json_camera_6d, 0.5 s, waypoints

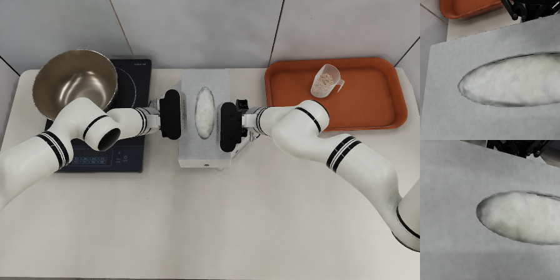R 61 -57 840, -28 -10 96, 0 -99 -10, 0. L -86 -56 842, 32 -10 94, 1 99 11, 0. Camera 858, -3 -37 -93
{"right": {"position": [0.061, -0.057, 0.840], "rotation": [-0.960, 0.028, -0.277, 0.000, -0.995, -0.103], "gripper": 0.000}, "left": {"position": [-0.086, -0.056, 0.842], "rotation": [0.947, 0.029, -0.319, 0.005, 0.994, 0.107], "gripper": 0.000}}

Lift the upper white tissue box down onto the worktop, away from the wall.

{"right": {"position": [0.051, -0.058, 0.825], "rotation": [-0.958, 0.033, -0.283, -0.004, -0.995, -0.103], "gripper": 0.000}, "left": {"position": [-0.074, -0.059, 0.827], "rotation": [0.943, 0.036, -0.332, 0.000, 0.994, 0.110], "gripper": 0.000}}
